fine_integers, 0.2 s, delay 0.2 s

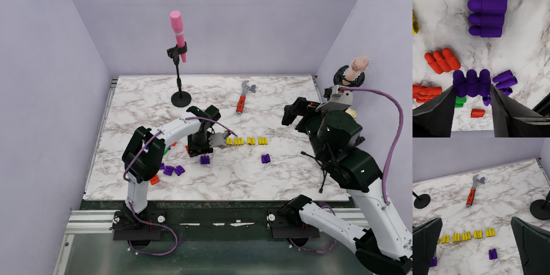R 242 -251 403, 99 -4 -15, -7 -98 -18, 87. L 274 95 66, -2 -3 -100, -100 -7 2, 39. Camera -174 46 947, 51 -1 -86, -1 -100 0
24240,-25061,40316,-23026,2610,-19827,8697,27413,9501,6628,22792,-21168,104,3948

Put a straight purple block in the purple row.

24233,-25073,40335,-23013,2621,-19835,8700,27254,5628,7306,26777,-16215,426,2465
